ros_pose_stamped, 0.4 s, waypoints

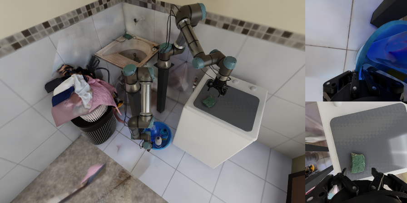R -626 -88 144, 0 1 -100, -100 5 0, 87. L -323 319 -803, 9 -33 -94, 29 -90 34, 9. Camera -784 774 1001, 42 -44 -79, -72 -69 0
right_pose: {position: {x: -0.6261, y: -0.0884, z: 0.1444}, orientation: {x: -0.688, y: 0.725, z: 0.002, w: 0.001}}
right_gripper: {position: 0.0873}
left_pose: {position: {x: -0.3233, y: 0.3185, z: -0.8035}, orientation: {x: 0.974, y: 0.151, z: 0.019, w: 0.170}}
left_gripper: {position: 0.0085}

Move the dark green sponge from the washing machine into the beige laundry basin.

right_pose: {position: {x: -0.6277, y: -0.0859, z: 0.0440}, orientation: {x: -0.664, y: 0.748, z: 0.003, w: 0.000}}
right_gripper: {position: 0.0872}
left_pose: {position: {x: -0.3232, y: 0.3186, z: -0.8035}, orientation: {x: 0.974, y: 0.151, z: 0.018, w: 0.169}}
left_gripper: {position: 0.0003}
